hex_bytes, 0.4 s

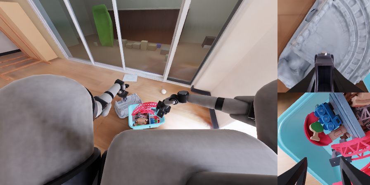R 174 590 337, -20 98 -6, -84 -14 52, 44. L -151 620 534, 10 96 25, 92 1 -40, 22. Base. Camera 772, 0 72 70, 100 1 0

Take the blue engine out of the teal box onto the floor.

8C18949C38A79212869207EE8308CC7EF7FE7FFFFF8018007FD
